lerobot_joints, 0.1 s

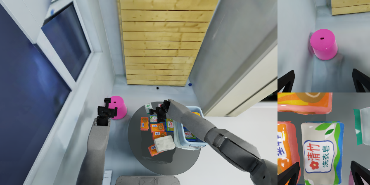R joints -34 -23 60 56 19 -18 57, 589 -96 48, 1 25 -97, 100 2 1, 80. L joints -6 8 1 -97 -1 39 1, 590 297 202, 78 9 -62, -1 -99 -15, 89. Torso joints -429. Base. Camera 157 60 942, 62 1 -78, 1 -100 -1
{"right_j1.pos": -34.4, "right_j2.pos": -22.5, "right_j3.pos": 59.6, "right_j4.pos": 56.4, "right_j5.pos": 19.4, "right_j6.pos": -18.5, "right_j7.pos": 57.0, "right_grip.pos": 89, "left_j1.pos": -6.4, "left_j2.pos": 8.3, "left_j3.pos": 0.9, "left_j4.pos": -96.6, "left_j5.pos": -1.0, "left_j6.pos": 39.4, "left_j7.pos": 0.7, "left_grip.pos": 99, "t1.pos": -428.9, "forward.pos": 0.0, "left.pos": 0.0, "turn_left.pos": 0.0}

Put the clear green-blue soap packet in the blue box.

{"right_j1.pos": -34.4, "right_j2.pos": -21.3, "right_j3.pos": 59.7, "right_j4.pos": 54.1, "right_j5.pos": 19.5, "right_j6.pos": -17.4, "right_j7.pos": 56.1, "right_grip.pos": 90, "left_j1.pos": -6.4, "left_j2.pos": 8.3, "left_j3.pos": 0.9, "left_j4.pos": -96.6, "left_j5.pos": -1.0, "left_j6.pos": 39.4, "left_j7.pos": 0.7, "left_grip.pos": 99, "t1.pos": -428.9, "forward.pos": 0.0, "left.pos": 0.0, "turn_left.pos": 0.0}
